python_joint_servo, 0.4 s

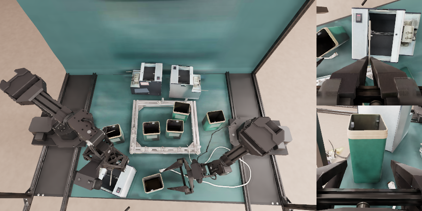R joints 40 30 42 29 -66 -9, -236 -44 81, -23 96 -14, 97 24 1, 69. L joints -31 -6 8 -11 78 76, -219 176 252, -26 -4 -96, 25 96 -11, 1. Camera -315 4 979, 45 1 -89, 4 -100 1
right.servo_j([0.699, 0.522, 0.737, 0.501, -1.148, -0.153])
right.gripper.move(0.069)
left.servo_j([-0.546, -0.102, 0.140, -0.198, 1.369, 1.318])
left.gripper.move(0.001)

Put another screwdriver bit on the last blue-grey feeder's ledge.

right.servo_j([0.574, 0.250, 0.765, 0.488, -0.822, -0.235])
right.gripper.move(0.065)
left.servo_j([-0.613, -0.249, 0.303, -0.121, 1.340, 1.043])
left.gripper.move(0.000)
